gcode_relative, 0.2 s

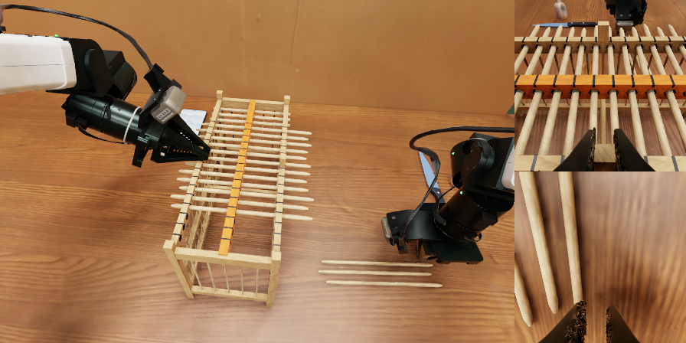R 282 -328 30, 4 -2 -100, 100 5 4, 14. L 351 80 187, -4 -91 -42, -100 4 0, 12. Camera 23 -31 523, 66 3 -75, 7 -100 2

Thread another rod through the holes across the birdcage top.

T1 G91 G1 X-0.3 Y0.5 Z0.2 A0.0 B0.0 C0.0 S14.1
T2 G91 G1 X0.0 Y0.0 Z0.0 A0.0 B0.0 C0.0 S0.0
